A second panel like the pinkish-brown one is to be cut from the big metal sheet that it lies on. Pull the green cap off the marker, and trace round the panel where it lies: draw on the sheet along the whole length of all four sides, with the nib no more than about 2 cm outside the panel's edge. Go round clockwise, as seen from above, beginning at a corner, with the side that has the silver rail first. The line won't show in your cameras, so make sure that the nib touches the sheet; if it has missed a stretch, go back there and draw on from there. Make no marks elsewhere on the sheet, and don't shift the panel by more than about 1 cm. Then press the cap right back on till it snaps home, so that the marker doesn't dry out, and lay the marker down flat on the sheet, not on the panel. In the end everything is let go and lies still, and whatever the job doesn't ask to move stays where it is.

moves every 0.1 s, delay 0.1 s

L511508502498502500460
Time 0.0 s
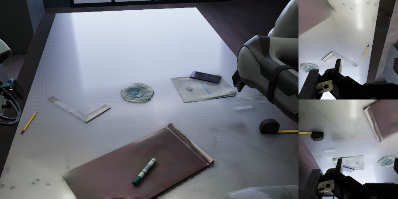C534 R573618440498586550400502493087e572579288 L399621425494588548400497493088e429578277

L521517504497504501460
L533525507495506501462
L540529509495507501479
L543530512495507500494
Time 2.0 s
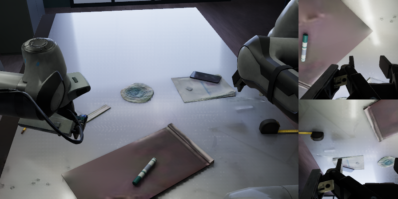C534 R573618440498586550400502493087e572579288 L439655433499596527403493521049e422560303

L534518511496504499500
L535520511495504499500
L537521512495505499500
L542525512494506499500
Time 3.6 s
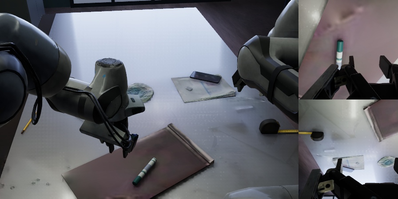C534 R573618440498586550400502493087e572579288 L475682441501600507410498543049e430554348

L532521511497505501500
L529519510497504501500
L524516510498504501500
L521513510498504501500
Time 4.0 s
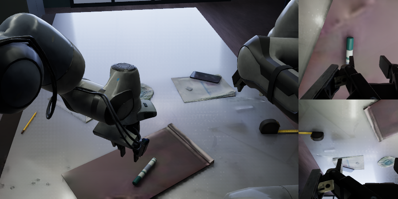C534 R573618440498586550400502493087e572579288 L483689444501600503412499548049e432556359

L519511508498503501500
L517509507499503502500
L514507506499502502500
L512505505
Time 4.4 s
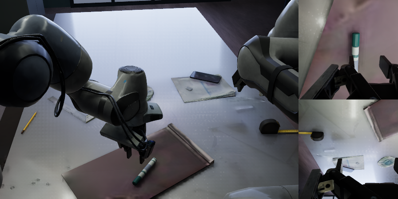C534 R573618440498586550400502493087e572579288 L488693445501600501414500550049e434559365

L511504504499502502500
L510504504499502502500
L510504503499502502500
L507503503
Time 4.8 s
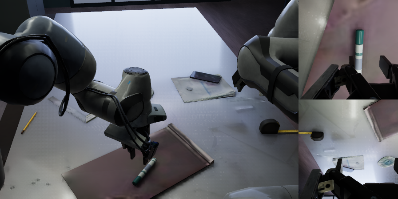C534 R573618440498586550400502493087e572579288 L491695446501600500414501552049e435560368

L505501502
L503500502
L502498502
L501498502
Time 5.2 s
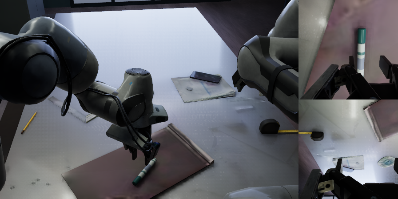C534 R573618440498586550400502493087e572579288 L492696447501600499415501552049e435561370

L501498501
L502498501
L502499501
hold
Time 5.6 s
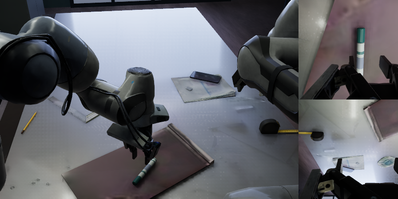C534 R573618440498586550400502493087e572579288 L492695447499600499415500552049e436561370

hold
hold
hold
hold
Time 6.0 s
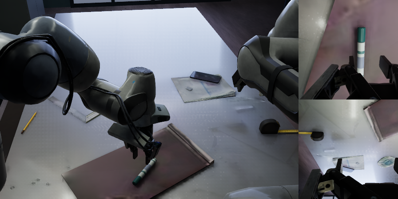C534 R573618440498586550400502493087e572579288 L492696447499600499415500552049e436561371

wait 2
L496507495
L492514490
L488525484501500499500
L486531481
L487530482502500498500
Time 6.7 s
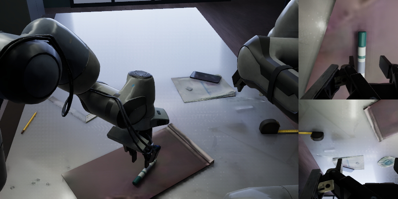C534 R573618440498586550400502493087e572579288 L491699445499600498415500553049e436562371

L489528487
L491523493
L494520497
L496514499
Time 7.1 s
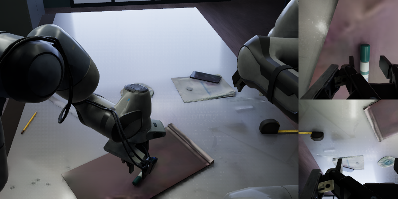C534 R573618440498586550400502493087e572579288 L489707441499600498415500553049e436563374

L497512499
L498511499
L498511499
L498511499
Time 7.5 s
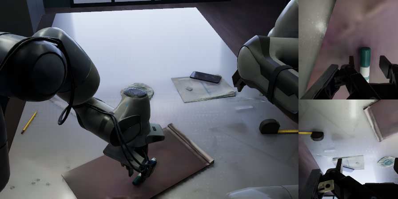C534 R573618440498586550400502493087e572579288 L489711440499600498415500553049e437564376

L498512499
L498512499
L499509500
L499506500
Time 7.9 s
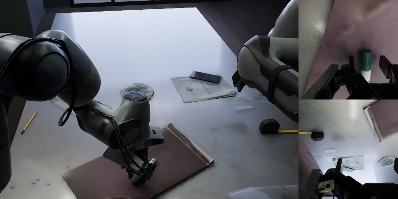C534 R573618440498586550400502493087e572579288 L488714440499600498415500553049e437565378

L499503500
hold
hold
hold
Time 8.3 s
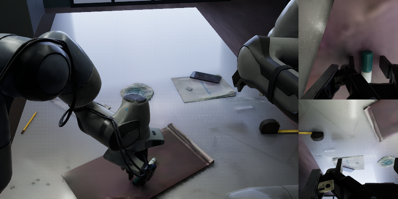C534 R573618440498586550400502493087e572579288 L489715441500600499415500553049e437566379

L498501498
L498500498
L498499498
L499498499
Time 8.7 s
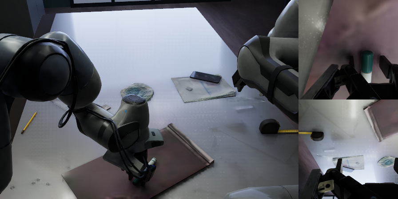C534 R573618440498586550400502493087e572579288 L488715440500600500415500553049e438566379

L499498500
L499498500
L499498500
L499498500
R490503507499500502460 L499498500501500500460
R479506513497499504460 L499498500501500500460
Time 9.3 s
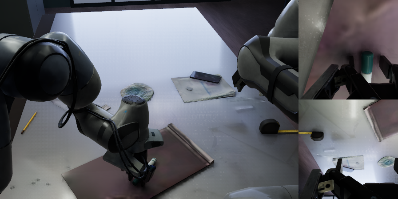C534 R573619440498586550400502493087e572579288 L488715440500600500415500553048e438566379

R467510521496499507460 L499498500501500500460
R457511528495499510471 L500499498500500500471
R455510530495499510487 L500500497500501500482
R454508532494499511495 L500500498500500500482
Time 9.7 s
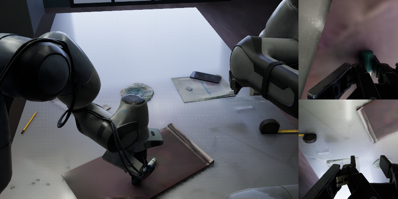C534 R566622443493588547400497491044e574575293 L488715441500600501415500553019e438566378

R454507533494499511500 L500500498499500500482
R455506532494499510500
R455506532494499510500 L500492499
R454507532494500510500 L500483499
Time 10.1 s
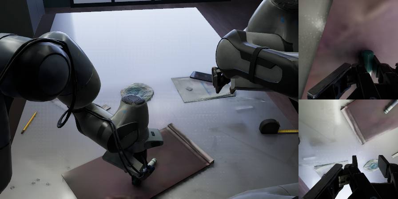C534 R554626450484589542401488489041e576567304 L488715440500600501415500553019e438565378

R455506531494500510500 L500477499
R455507531494500511500 L494470505500503499490
R454507532494500511500 L487466511500506497490
R456506531495500511500 L481466515501507495490
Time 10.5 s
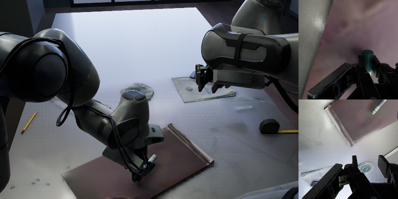C534 R542629457476590537403479488041e577560316 L488710442501600502416499554019e436564375

R457506531495500510500 L473474521501510494490
R458506530495500510500 L468481525502512493490
R458506530494500510500 L467487529502513491490
R468503525495500509500 L477492523502510492490
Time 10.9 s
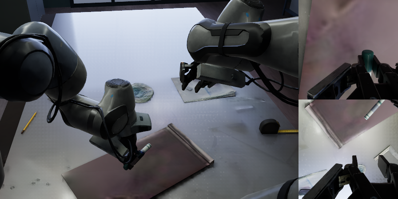C534 R528633464468589531405470488041e575555329 L478702449507600505422502563019e432560370

R468503526496500509500 L478494525503511492490
R467504527496500509500 L480493527503512491490
R463505528496499510500 L477491531504514489490
R469503524497498508500 L482493526503510491490
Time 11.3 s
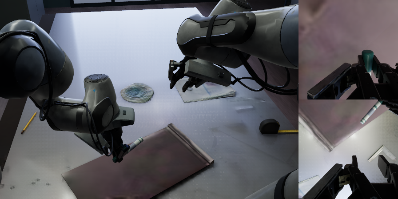C534 R521635469463589527407464491041e574553338 L470700455513599507429505570019e428560370

R469504526497497508500 L481492530504510491490
R467505527497497508500 L482491534504511490490
R462505529497497509500 L481490539504514489490
R469504524497498507500 L486493533503511490490
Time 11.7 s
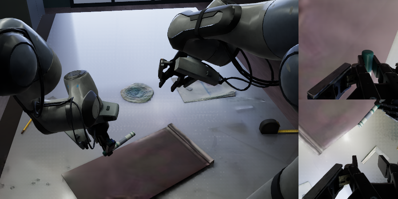C534 R512638474456587523410457491041e570553348 L461698462520597510437506577019e424560371

R468505525497498507500 L486495534502511490490
R466505526497498508500 L486496536502512488490
R462505528496497510500 L484495541502514487490
R470503523497497508500 L488496536501511488490
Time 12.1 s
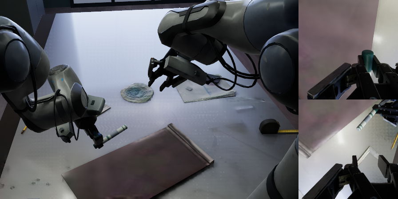C534 R503641480451585520413452492041e565553357 L452696469527596511446505584019e419561372

R469504524497497508500 L487496538502511487490
R466504525496497508500 L487495539502512486490
R462504526496497509500 L484493543503514485490
R468503523497497508500 L488494537503511487490
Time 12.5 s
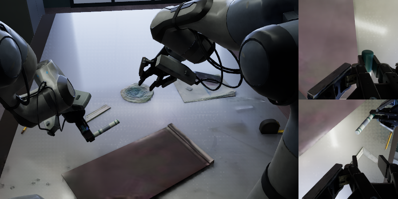C534 R494643485445582516416446493041e560554365 L444694476534593510457506590019e413563376

R467504524497497508500 L486493540503511487490
R465505525496497509500 L486493541503512486490
R461504527496497510500 L483491544504514485490
R467503523497497508500 L486493539504511486490
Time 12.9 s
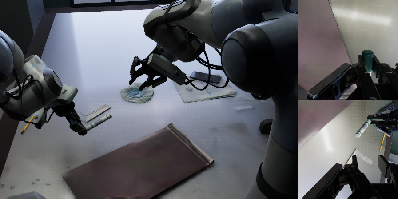C534 R484646491439579511421439495041e555558375 L436692485543590508469507595019e406568381

R466504524497497508500 L483494540504511486490
R463504525497497509500 L481494541504512486490
R459504527497497510500 L477492545505514485490
R467503523498497508500 L480494540504512487490
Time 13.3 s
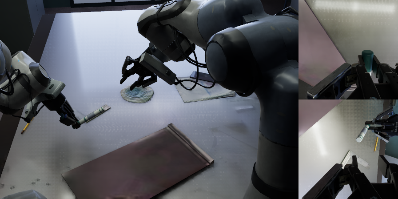C534 R477648495435576508424435496041e550561382 L430691492550586506479506598019e400572386

R467504524497497508500 L476495541505512488490
R465504525497497509500 L474496542505513487490
R462503528496497511500 L471494544505514487490
R469502524497498510500 L475495538505511488490
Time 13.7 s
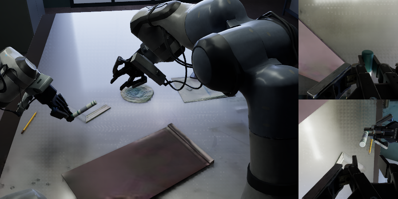C534 R467651500431573504427431497041e545566389 L423688500557582503490504599019e393580391

R467506524497498509500 L482499530504507491490
R466508522497498508500 L491502520503505493490
R465507520498498508500 L496501512502503495490
R471504517498499507500 L498499509502503495490
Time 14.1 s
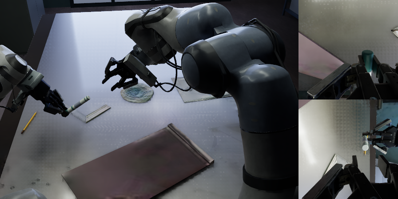C534 R458655505427569500431427498041e542573396 L417688506562579501496502600019e389588396

R476504513498499506500 L499498508502503496490
R480503510499500505500 L499498508502503496490
R482502508499500505500 L498499508502502496490
R483501507499501504500 L499500507501501497490
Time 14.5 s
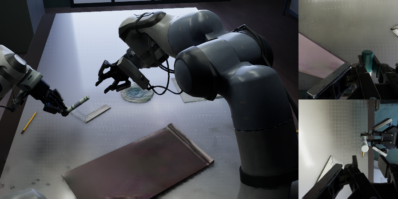C534 R452659507426567499433426498041e539578401 L417688507563578500498501600019e389589396

R485500507499501504500 L499500504
R486500507500501504500 L500499502
R486500508500502504500
R486500508500502503500 L499498498
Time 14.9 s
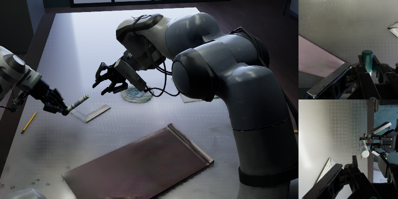C534 R449661507426567498433426498041e538579402 L417688509565576501499500600019e388592398

R486500508500502503500 L499498497
R488498507500502503500 L499499497
R490497507500502503500 L500499497
R492496506500502503500 L500499498
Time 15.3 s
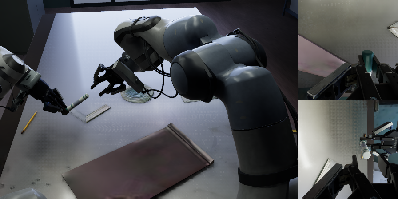C534 R448662507425567498434425498041e537580403 L417688509565576501499500600019e387592398

R493495506500502503500 L500499498
R493495506500502503500 L500500498
R493495506500502503500 L500500498
R494496505 L500499498
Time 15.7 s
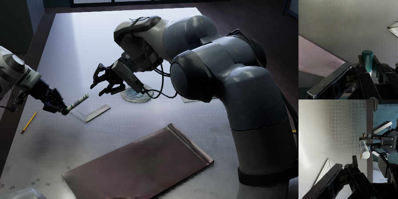C534 R447662507424566499435424499041e537581403 L417688509565576501499500600019e387592398

R495498504 L500499498
R497499502 L500500498
L500500498
L500500498
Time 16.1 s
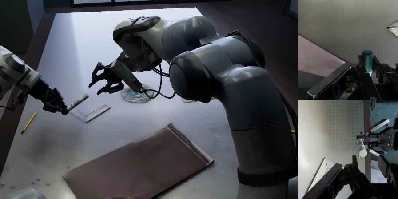C534 R445661508424565499435424499041e536581403 L417688509565576501499500600019e387592397

L500501498
hold
hold
hold
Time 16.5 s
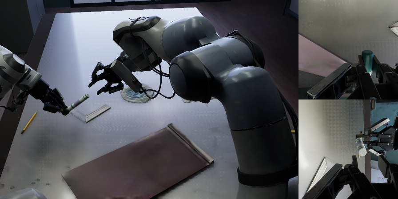C534 R445661508424564499436424499041e536582403 L417688508565576500500500600019e387591397

hold
L498500501
hold
hold
hold
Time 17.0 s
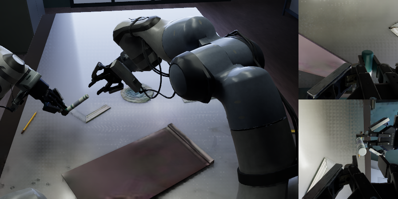C534 R445661508424564499436424499041e536582403 L417688508565576500499500600019e387591397

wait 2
R496506499500500501500
R491511498501501502500
R484519498501501503500
R480526497502500503500
R478528498502499502500
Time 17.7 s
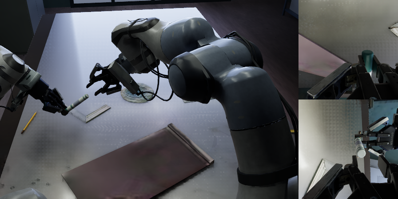C534 R442663508422563500437422501041e535583404 L417688508564576500499500600019e387591397

R478526500503498501500
R477522502503498500500
R476519505504498500500
R482513505503498501500
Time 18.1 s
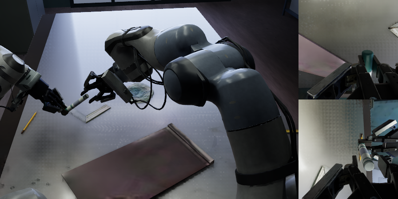C534 R436670507422562500438422502041e533586406 L417688508564577500499500600019e387591397

R483513506503499501500
R485512506503499501500
R486512506
R489509504
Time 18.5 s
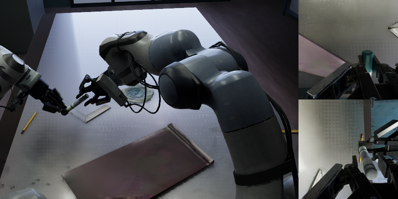C534 R432674507422562501438422501041e530590407 L417688508564577500499500600019e387591397

R489509504
R490508504
R490508504
R490508504
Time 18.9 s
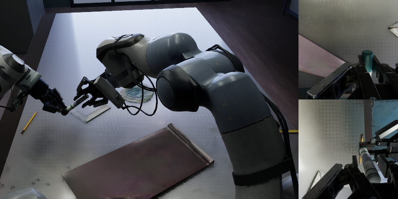C534 R429676507422562501438422501041e529592408 L417688508564577500499500600019e387591397

R489508504
R490508504
R492506504
R494505503
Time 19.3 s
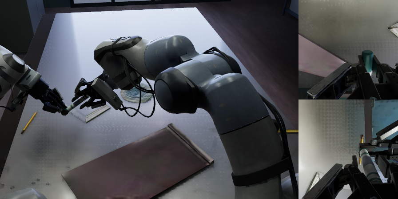C534 R427677507422562501438422500041e528594408 L417688508564577500499500600019e387591397

R496503503
R497502503
R497502503
R497502503
R498503502
